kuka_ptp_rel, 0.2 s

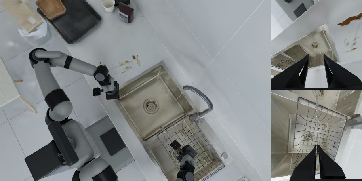R joints -49 74 -58 -95 -1 -11 -51, 455 -313 257, 21 29 -93, 94 21 27, 6. L joints -57 83 -60 -141 -68 -58 -39, 290 163 319, 18 -10 -98, 48 88 0, 42. Camera 223 -163 1567, 14 22 -97, 85 -53 0

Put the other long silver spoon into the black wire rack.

R: PTP_REL {A1 1.45, A2 -2.70, A3 2.66, A4 7.89, A5 -0.21, A6 3.01, A7 -4.22}
R: GRIP(0.1)
L: PTP_REL {A1 -0.34, A2 -0.05, A3 -0.42, A4 0.17, A5 -0.18, A6 0.05, A7 0.25}
L: GRIP(43.7)
